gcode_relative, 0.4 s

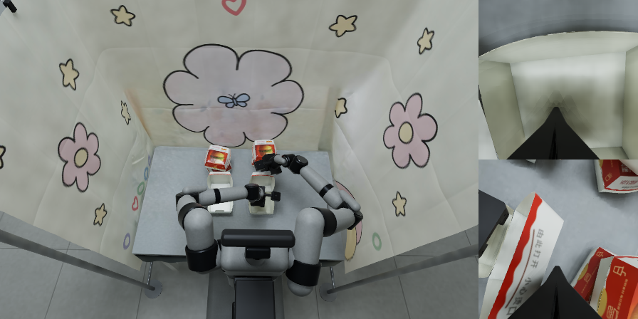R 469 -67 133, 3 48 -88, 92 33 21, 0. L 350 -58 15, 3 -20 -98, -99 10 -6, 0. Camera -169 44 1326, 51 1 -86, 2 -100 0

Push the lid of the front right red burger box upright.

T1 G91 G1 X-6.5 Y0.3 Z4.7
